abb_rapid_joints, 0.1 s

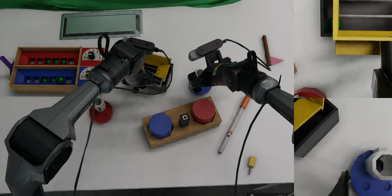R joints 18 99 -59 2 23 -4, 386 -145 84, 46 20 -86, 40 -92 0, 83. L joints -34 112 -90 4 60 -18, 362 52 104, 20 -7 -98, -34 -94 0, 17. Camera -13 15 858, 39 2 -92, -4 -100 -4
T_ROB_R: MoveAbsJ [17.6,99.2,-59.3,2.4,23.2,-4.0], vmax, fine, tool0;
T_ROB_R: g_MoveTo 82.6;
T_ROB_L: MoveAbsJ [-33.6,112.0,-90.3,4.2,60.0,-18.2], vmax, fine, tool0;
T_ROB_L: g_MoveTo 17.0;

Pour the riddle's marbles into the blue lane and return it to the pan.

T_ROB_R: MoveAbsJ [17.5,99.5,-59.3,2.5,22.9,-3.9], vmax, fine, tool0;
T_ROB_R: g_MoveTo 80.9;
T_ROB_L: MoveAbsJ [-33.7,111.8,-90.2,4.4,59.7,-18.3], vmax, fine, tool0;
T_ROB_L: g_MoveTo 2.2;
